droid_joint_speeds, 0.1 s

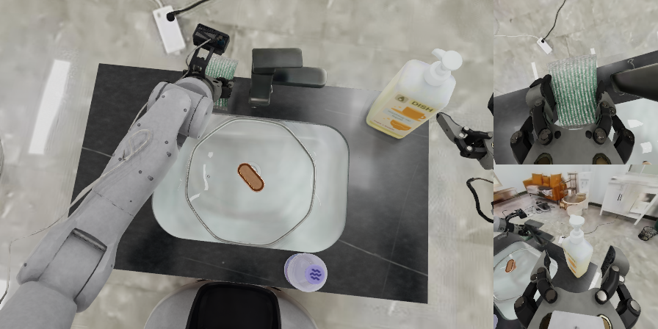R joints -85 -7 73 -103 -17 -13 -8, 511 -340 281, 85 49 -18, 50 -87 0, 102. L joints 46 -85 -56 -60 70 10 -48, 617 111 50, 64 -11 -76, -25 -97 -7, 74. Camera 231 -4 900, 21 2 -98, 11 -99 0

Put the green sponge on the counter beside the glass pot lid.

[0.00, 0.00, 0.00, 0.00, 0.00, 0.00, 0.00, 0.15, -0.05, -0.09, 0.01, 0.24, 0.00, -0.02, 0.15, 0.51]
